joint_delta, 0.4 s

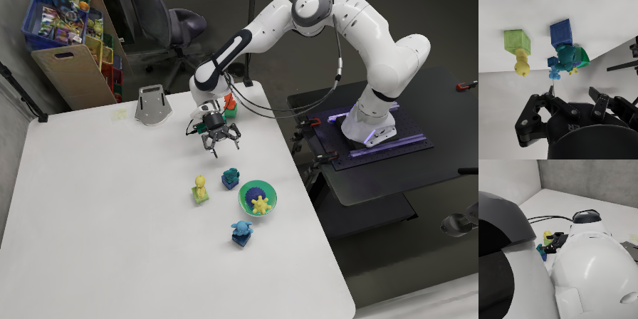R joints -60 72 46 -89 11 105 -121, 565 -15 177, -15 93 -35, -99 -12 10, 87. Camera 679 550 1040, -15 -52 -84, -96 27 0

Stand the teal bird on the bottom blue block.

R503502499505498500499501
